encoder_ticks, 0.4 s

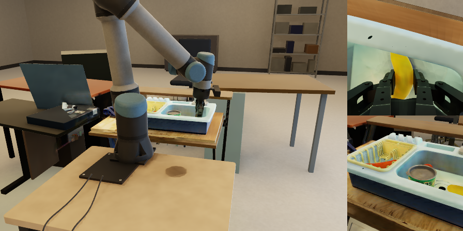R joints -240 -96 140 -130 -84 16, 300 -198 26, 6 11 -99, -97 -23 -8, 25. Camera -908 -399 456, 92 24 -32, 25 -97 0
-683,957,3641,566,1093,2233,25

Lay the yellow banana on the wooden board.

-685,938,3633,593,1093,2232,0
